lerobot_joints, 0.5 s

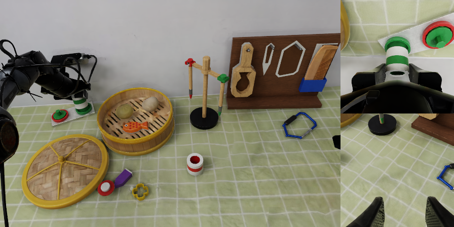R joints -30 69 -34 69 51 -100, 297 -277 185, 68 45 -58, 54 -84 -1, 34. L joints 10 143 -127 -15 49 16, 612 340 61, 52 -10 -85, 6 100 -8, 40. Camera 18 20 539, 71 4 -70, -1 -100 -7
{"right_j1.pos": -29.7, "right_j2.pos": 68.9, "right_j3.pos": -34.1, "right_j4.pos": 69.3, "right_j5.pos": 51.2, "right_j6.pos": -100.2, "right_grip.pos": 34, "left_j1.pos": 9.8, "left_j2.pos": 143.4, "left_j3.pos": -127.4, "left_j4.pos": -14.9, "left_j5.pos": 48.9, "left_j6.pos": 15.6, "left_grip.pos": 40}

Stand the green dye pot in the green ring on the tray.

{"right_j1.pos": -29.7, "right_j2.pos": 68.9, "right_j3.pos": -34.1, "right_j4.pos": 69.3, "right_j5.pos": 51.2, "right_j6.pos": -100.2, "right_grip.pos": 34, "left_j1.pos": 9.7, "left_j2.pos": 144.4, "left_j3.pos": -125.8, "left_j4.pos": -15.8, "left_j5.pos": 45.2, "left_j6.pos": 16.9, "left_grip.pos": 29}
